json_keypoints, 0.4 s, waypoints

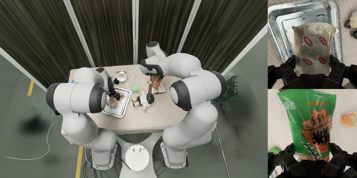R 489 -152 171, -10 -19 -98, -44 -88 21, 78. L 359 186 74, -13 -18 -98, -48 -85 22, 71. Camera -160 25 1168, 48 0 -88, -2 -100 -1
{"right": {"points": [500.9, -129.5, 288.0, 510.8, -109.2, 160.4, 468.1, -195.1, 181.1]}, "left": {"points": [373.9, 207.8, 191.5, 336.9, 147.5, 84.4, 380.2, 224.9, 64.4]}}

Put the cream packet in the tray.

{"right": {"points": [500.7, -129.6, 288.3, 510.6, -109.4, 160.6, 468.0, -195.1, 181.4]}, "left": {"points": [371.4, 207.2, 166.2, 337.2, 146.3, 58.6, 380.2, 224.1, 39.3]}}
